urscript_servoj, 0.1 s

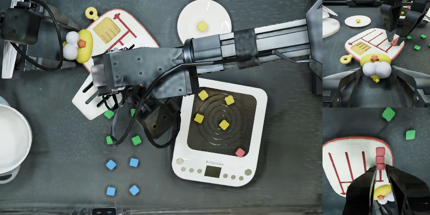R joints 8 27 1 -1 60 -124, -63 -12 35, 1 3 -100, -68 73 1, 12. L joints 5 20 58 15 -50 -6, -10 58 18, -14 -87 -46, -99 14 4, 55. Camera -114 -1 884, 0 -11 -99, 0 -99 11
servoj([0.1408, 0.4627, 0.0137, -0.0140, 1.0498, -2.1560]) # right
rq_move(204) # right
servoj([0.0847, 0.3432, 1.0092, 0.2591, -0.8800, -0.1015]) # left
rq_move(32) # left

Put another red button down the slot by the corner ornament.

servoj([0.1456, 0.4594, 0.0241, -0.0131, 1.0451, -2.1558]) # right
rq_move(255) # right
servoj([0.0850, 0.3432, 1.0092, 0.2602, -0.8800, -0.1015]) # left
rq_move(197) # left
